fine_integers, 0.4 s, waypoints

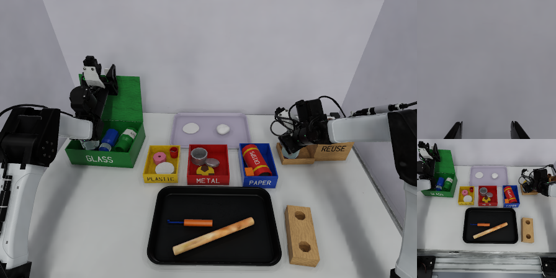R 518 -274 85, 71 6 -70, -43 83 -36, 60. L 666 363 265, 91 -7 42, -7 -100 -1, 45. Camera -169 5 677, 75 0 -66, 1 -100 1
51761,-27386,8469,-7186,22495,-2128,6031,66576,36267,26533,16670,-813,25961,4542

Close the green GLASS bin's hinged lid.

51761,-27387,8469,-7186,22495,-2128,1976,67096,36159,25219,17175,-639,25671,3468
